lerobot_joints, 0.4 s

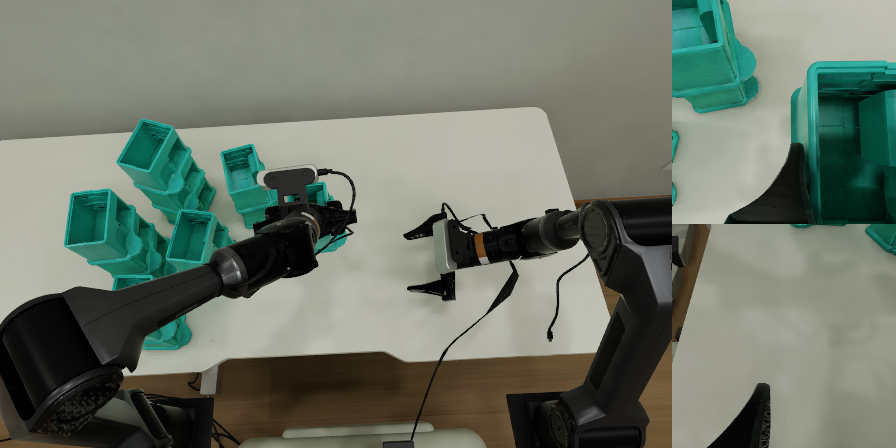R joints 3 124 -45 -95 -59 16, 278 -111 90, 0 86 -51, 100 0 0, 98. L joints -48 98 -61 47 40 -88, 332 76 200, 58 -2 -81, 7 -99 8, 69. Camera 25 8 852, 40 3 -91, -1 -100 -4
{"right_j1.pos": 3.1, "right_j2.pos": 124.0, "right_j3.pos": -44.6, "right_j4.pos": -95.3, "right_j5.pos": -59.4, "right_j6.pos": 15.9, "right_grip.pos": 99, "left_j1.pos": -48.3, "left_j2.pos": 98.4, "left_j3.pos": -61.0, "left_j4.pos": 47.5, "left_j5.pos": 39.6, "left_j6.pos": -88.0, "left_grip.pos": 69}

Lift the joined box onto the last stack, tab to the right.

{"right_j1.pos": 2.7, "right_j2.pos": 123.4, "right_j3.pos": -44.4, "right_j4.pos": -96.1, "right_j5.pos": -59.6, "right_j6.pos": 16.5, "right_grip.pos": 99, "left_j1.pos": -30.9, "left_j2.pos": 98.3, "left_j3.pos": -78.1, "left_j4.pos": 31.2, "left_j5.pos": 50.2, "left_j6.pos": -60.5, "left_grip.pos": 66}
